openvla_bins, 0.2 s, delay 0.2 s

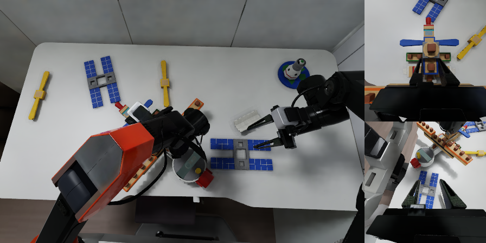R 193 41 552, -79 36 50, -20 -92 34, 45. L -113 14 640, -54 -21 81, 64 -73 24, 31. Camera 690, 0 -32 -95

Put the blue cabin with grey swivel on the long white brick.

128 128 128 128 128 128 119 128 128 128 128 128 128 0
